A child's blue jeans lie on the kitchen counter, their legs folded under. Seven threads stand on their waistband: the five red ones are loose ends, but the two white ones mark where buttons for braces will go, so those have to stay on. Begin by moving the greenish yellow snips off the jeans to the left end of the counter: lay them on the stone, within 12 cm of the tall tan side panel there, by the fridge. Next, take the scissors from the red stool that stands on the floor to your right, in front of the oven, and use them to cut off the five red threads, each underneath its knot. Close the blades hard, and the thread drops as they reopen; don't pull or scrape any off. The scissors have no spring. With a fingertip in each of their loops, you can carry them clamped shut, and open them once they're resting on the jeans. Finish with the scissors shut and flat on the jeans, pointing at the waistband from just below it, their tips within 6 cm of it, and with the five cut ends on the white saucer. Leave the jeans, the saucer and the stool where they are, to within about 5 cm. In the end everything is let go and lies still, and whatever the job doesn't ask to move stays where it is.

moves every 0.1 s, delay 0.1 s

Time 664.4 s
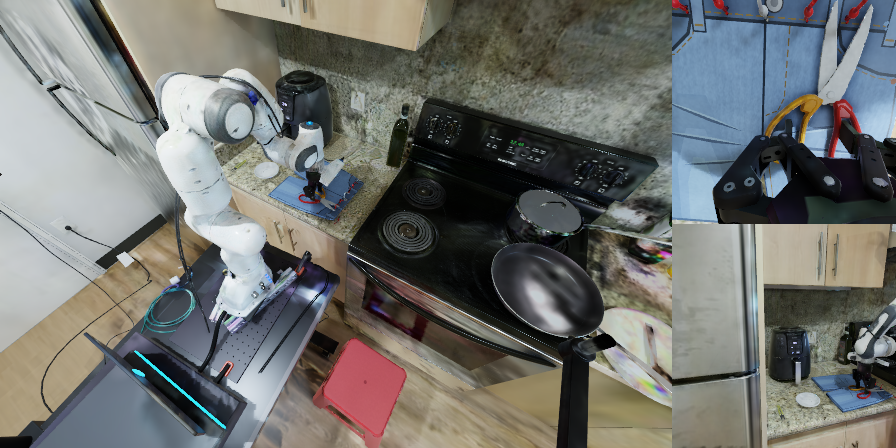C553 R476715454500600500451500413058e432570381

R499499500
hold
hold
hold
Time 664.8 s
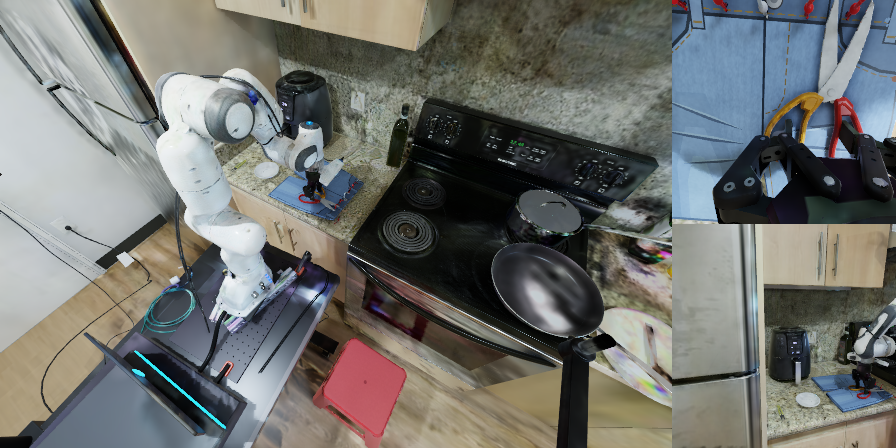C553 R476715454499600500451500413058e432570381

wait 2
R498498497
R496497495
R495496492500500500460
R494496490501500500460
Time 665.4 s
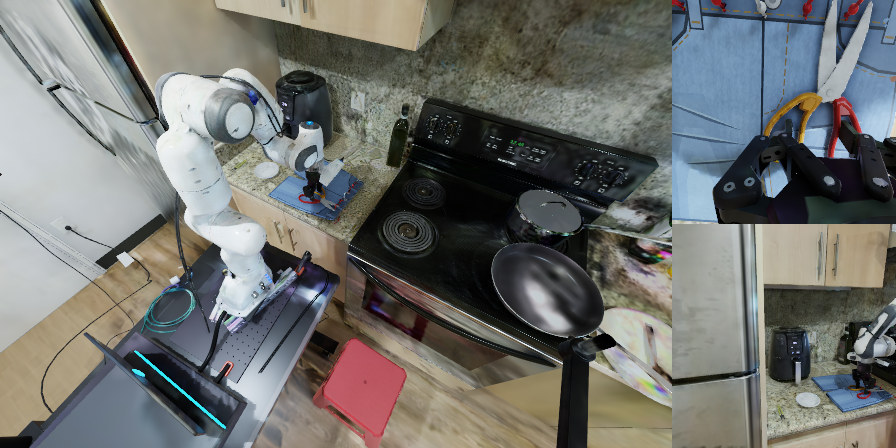C553 R476715454499600499451499413057e432570381

R494495491501500499460
R495495492501500499460
R495496492501500499465
R496496493501500499466
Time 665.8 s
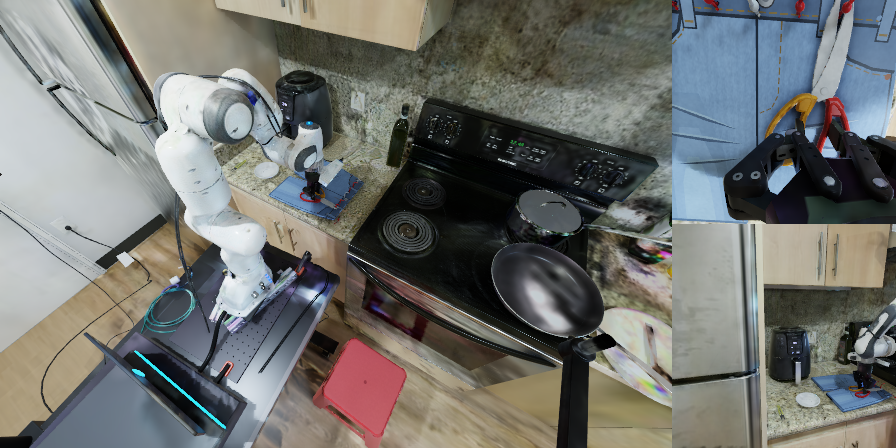C553 R475715453499600499451499413034e432570380

R497496493501500499466
R498497495501500499514
R500498498501500499510
R501499500501500499529
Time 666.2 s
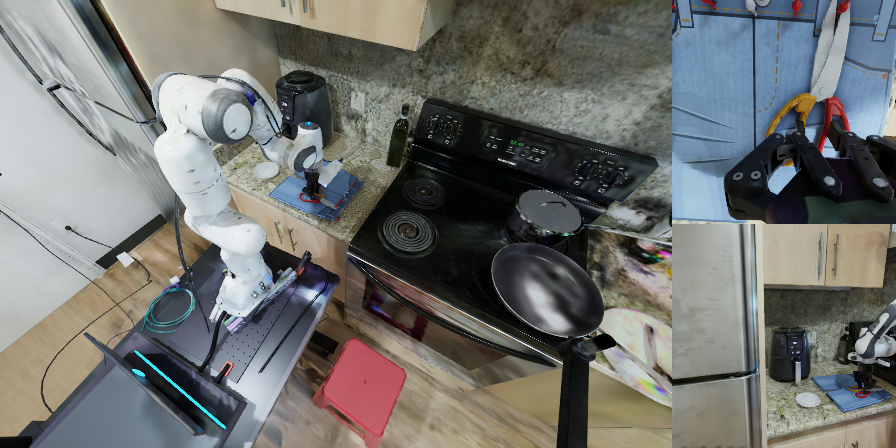C553 R475715453499600499451499413036e431570379

R502499501501500499523
R501500501501500499515
R501500501501500499505
hold
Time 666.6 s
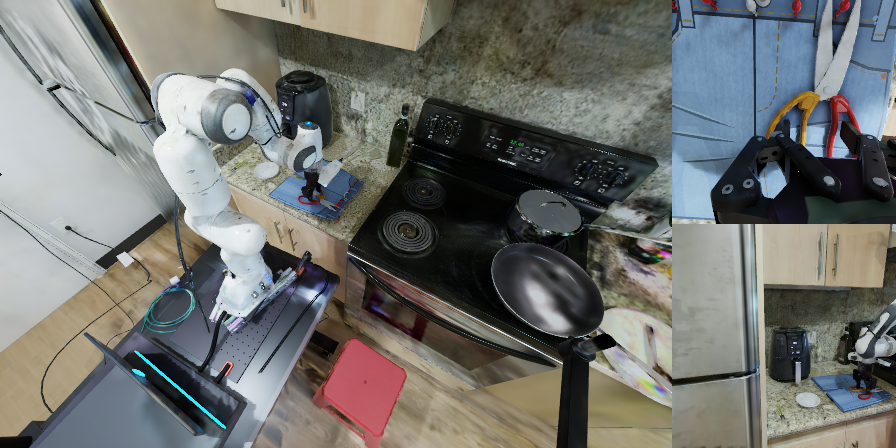C553 R475715453499600499451499413062e431570379

hold
hold
hold
hold
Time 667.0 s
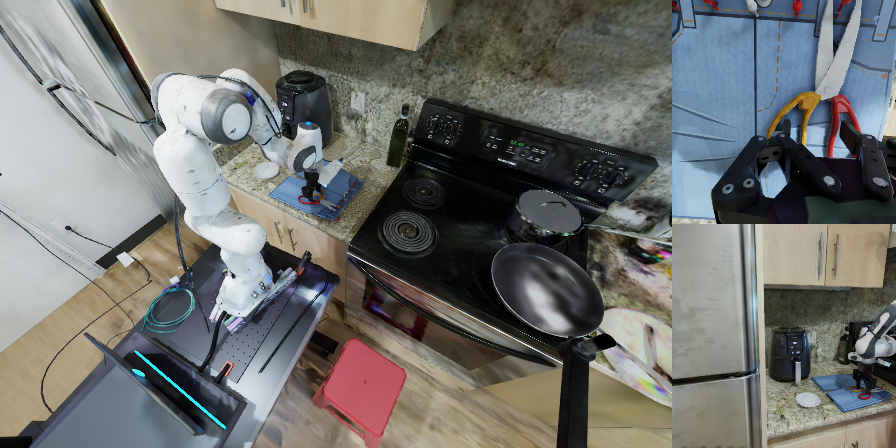C553 R475715453499600500451499413062e431570379

hold
hold
hold
hold
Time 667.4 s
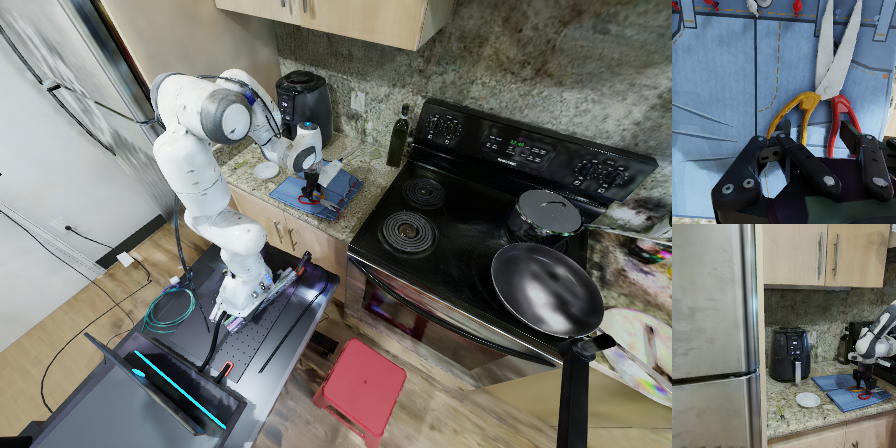C553 R475715453499600500451500413062e431570379

hold
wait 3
R501499500500500500478
R500498500500500500478
R500499500500500500460
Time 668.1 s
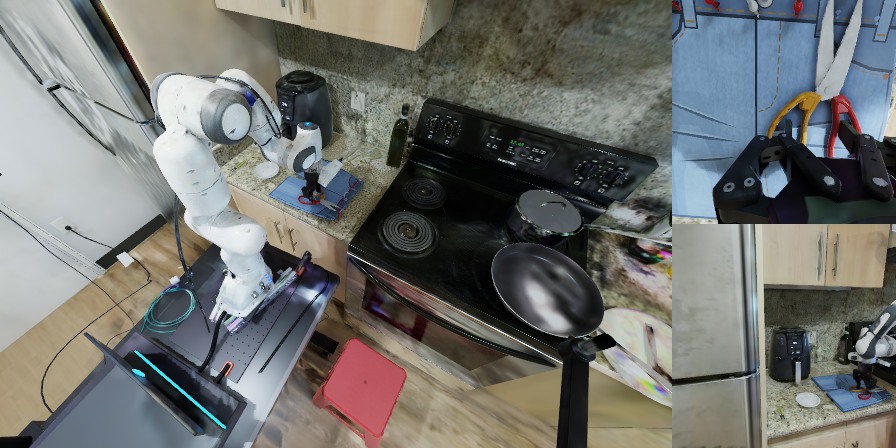C553 R475715453500600500451500413053e431570379

R500499499499500500460
R500500499499500500462
R500500499499500500473
R500500499499501501475
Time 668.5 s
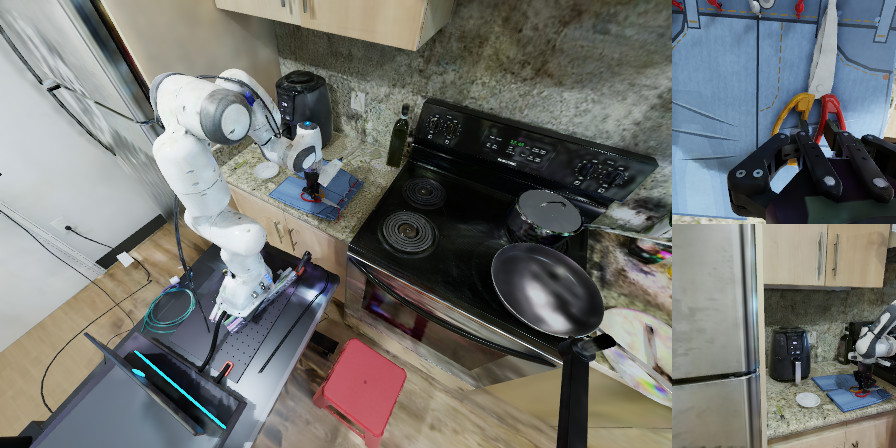C553 R475714453500600500451500413025e431570379

R500500499499501501475
R500500499499501501475
hold
hold
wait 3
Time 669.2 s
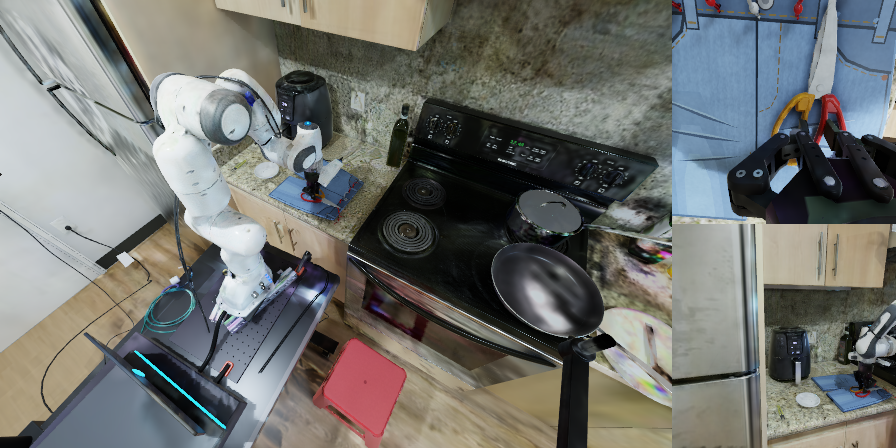C553 R475714453500600500451500413025e431570379

hold
hold
hold
hold
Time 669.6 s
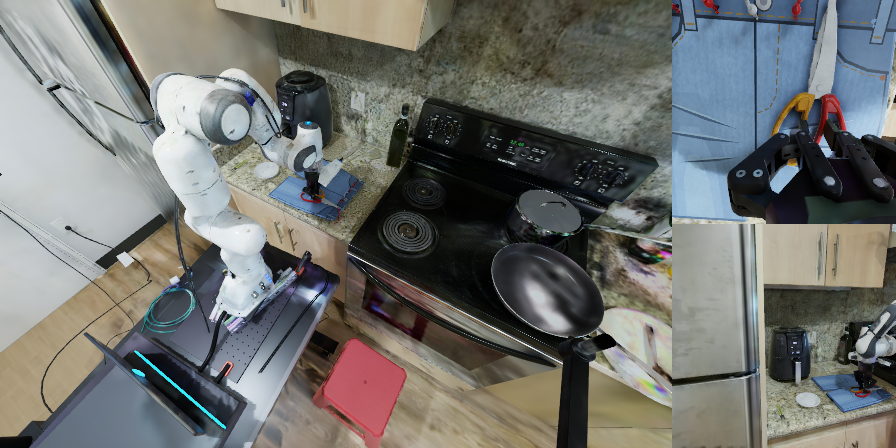C553 R475714452499600499451499413025e431570379

R487499510
R475497518
R473497519
R485497530
R500498538
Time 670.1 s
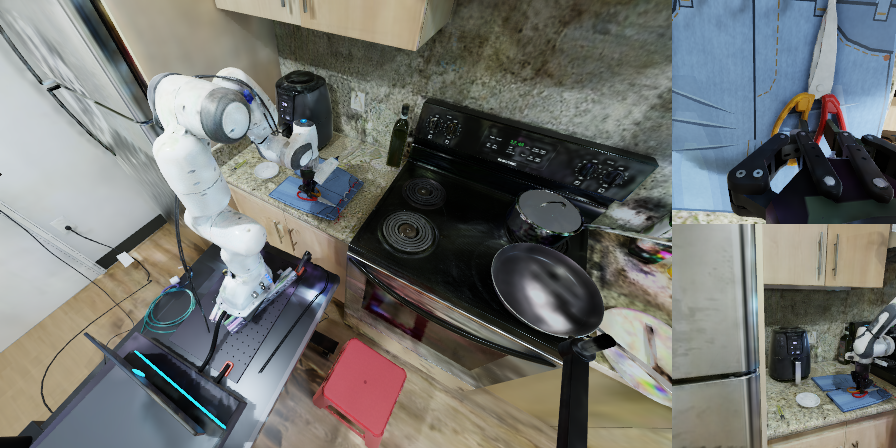C553 R470714456499600499451499413025e430570379

R509500538
R509503529
R505506519
R501507511
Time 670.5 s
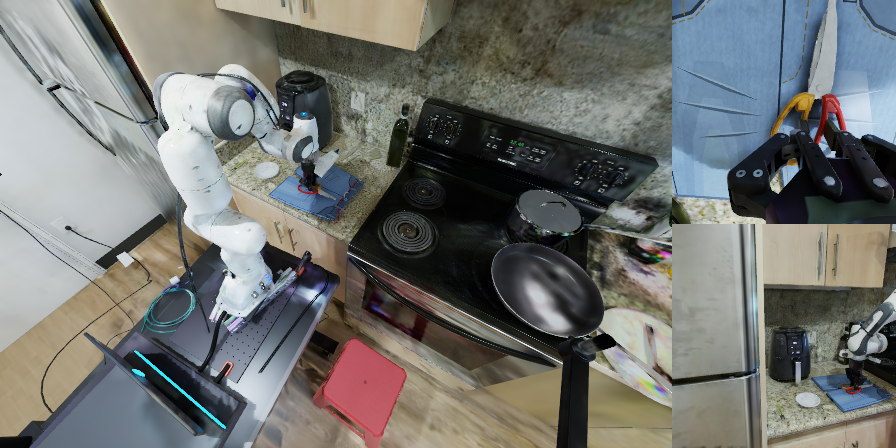C553 R471712464500600500450500413025e431571383

R499505508
R499506507501499500514
R499508506501499500510
R499508506501499500510
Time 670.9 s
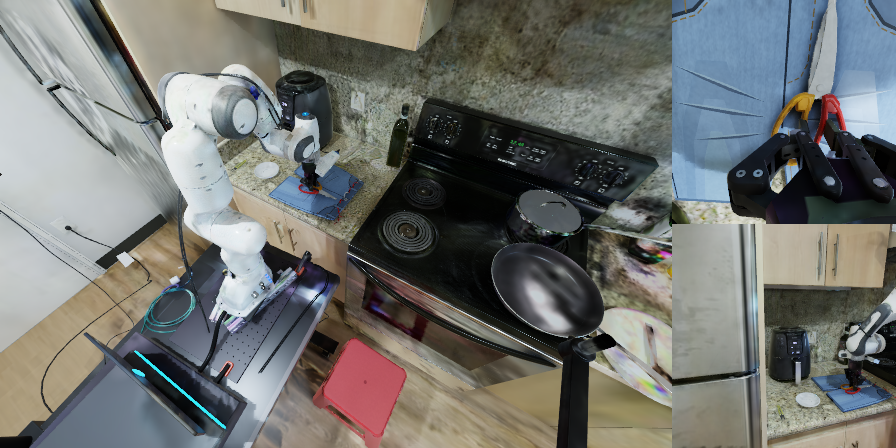C553 R472713464499600499451499413029e432571385

R499507506
R499506506501499500522
R499505506501499499522
R499504505501499499520
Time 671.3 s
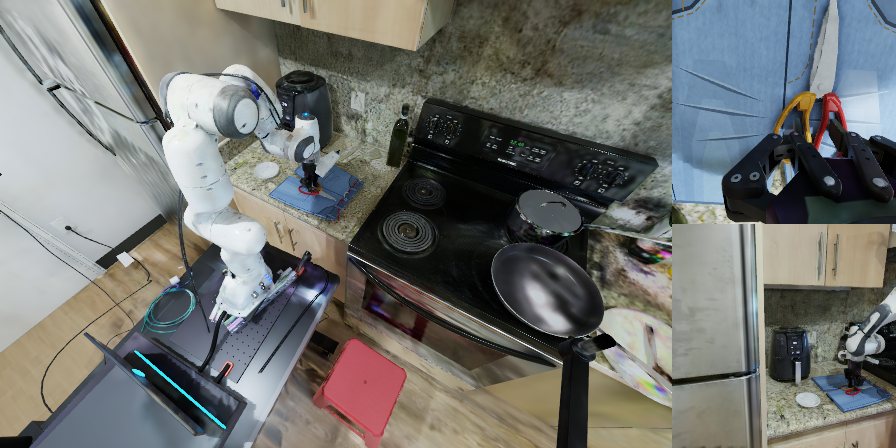C553 R472714465499600499451498413043e432572386

R499504504501499499510
R500504503
R501503501
R502501500
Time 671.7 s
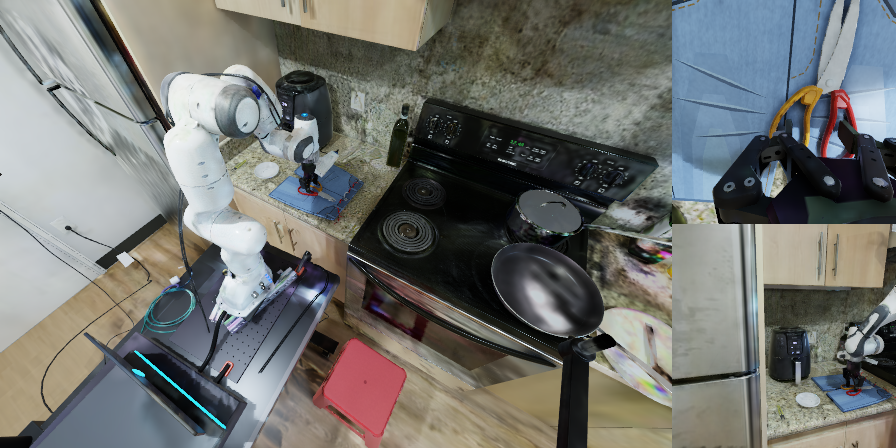C553 R471715466499600499452499413058e433572387

R502500499
R502499499
R501499499
hold
R507499499
R514499498
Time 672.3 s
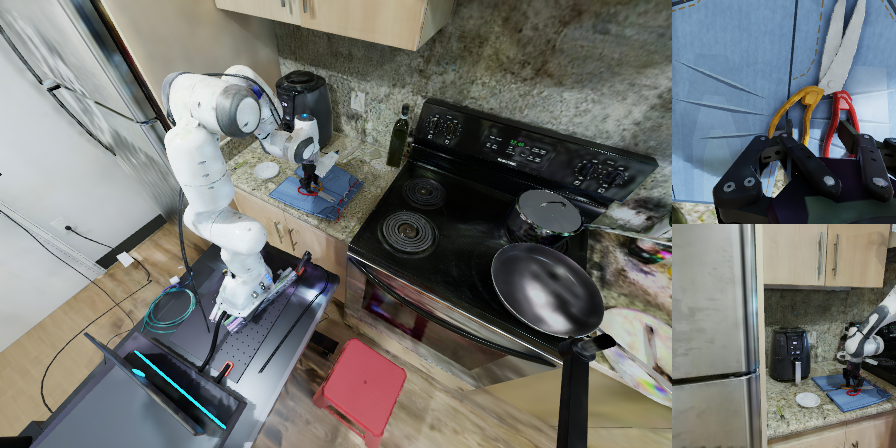C553 R471715466500600500451499413058e433572387

R519499496
R520499494
R519500493
R514501494
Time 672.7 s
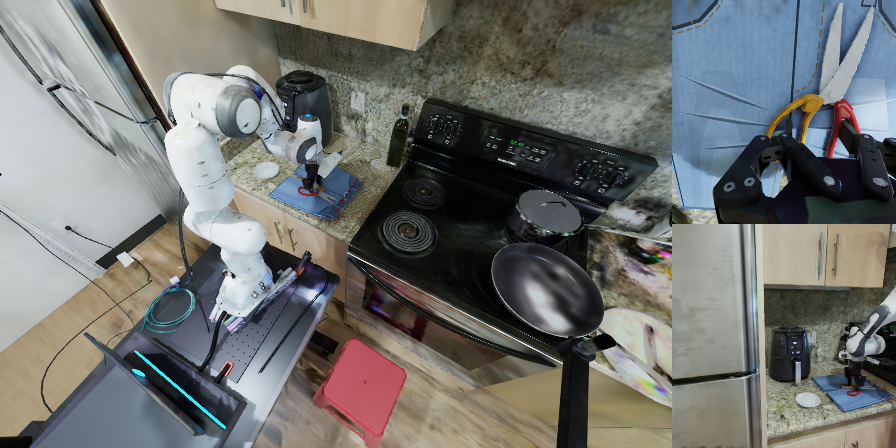C553 R475715465500600500449500414058e434572387

R512501494500497501500
R511501495500497501500
R512501494500497501500
R512501494500497501500
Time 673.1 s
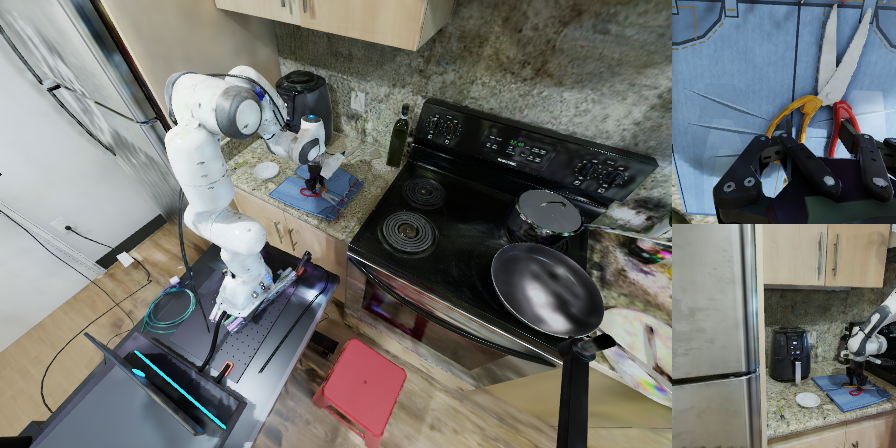C553 R478715464500600500449500414058e434572386

R512501494500497501500
R510501495500497501500
R507501496500497501500
R505501498500497501500
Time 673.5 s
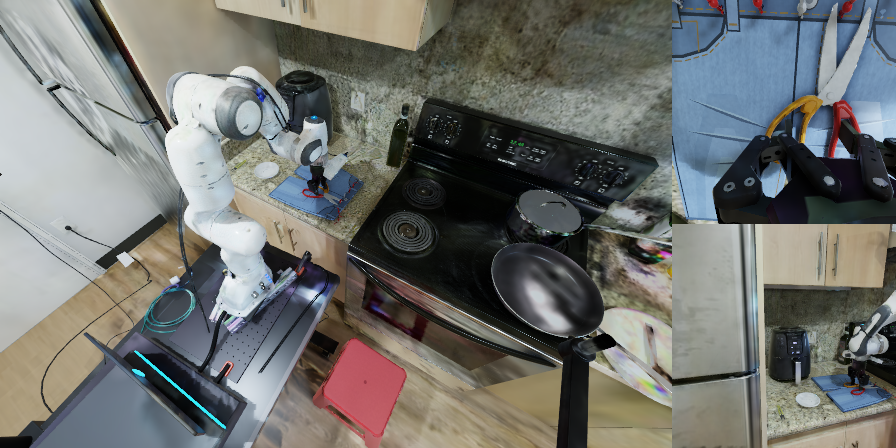C553 R481715462500600500449500414058e435572386

R504501498500497501500
R503501499500497501500
R503501499500497501500
R503501499
